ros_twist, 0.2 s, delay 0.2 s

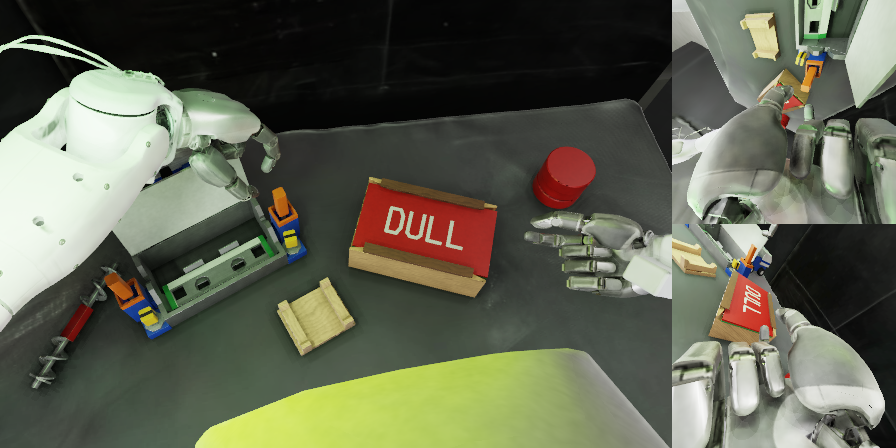R 432 -273 133, 42 91 -5, 8 1 100, 25, tips -47 -76 198, -44 -109 197, -25 -78 96, -5 -80 91, 14 -87 81. L 545 87 177, -19 -22 -96, 88 -48 -6, 32, tips -48 74 196, -46 114 196, -26 76 99, -5 79 94, 13 84 83. Camera 167 43 784, 44 -7 -90, -16 -99 0

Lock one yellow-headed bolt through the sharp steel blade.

right_twist: {linear: {x: 0.000, y: 0.000, z: 0.000}, angular: {x: 0.00, y: 0.00, z: 0.00}}
right_gripper: {position: 0.027}
right_thumb: {thumb_x: 0.000, thumb_y: 0.000, thumb_z: 0.000}
right_index: {index_x: 0.000, index_y: 0.000, index_z: 0.000}
right_middle: {middle_x: 0.000, middle_y: 0.000, middle_z: 0.000}
right_ring: {ring_x: 0.000, ring_y: 0.000, ring_z: 0.000}
right_little: {little_x: 0.000, little_y: 0.000, little_z: 0.000}
left_twist: {linear: {x: -0.057, y: -0.085, z: -0.124}, angular: {x: 0.62, y: -0.49, z: -1.03}}
left_gripper: {position: 0.034}
left_thumb: {thumb_x: 0.000, thumb_y: 0.000, thumb_z: 0.000}
left_index: {index_x: 0.000, index_y: 0.000, index_z: 0.000}
left_middle: {middle_x: 0.000, middle_y: 0.000, middle_z: 0.000}
left_ring: {ring_x: 0.000, ring_y: 0.000, ring_z: 0.000}
left_little: {little_x: 0.000, little_y: 0.000, little_z: 0.000}
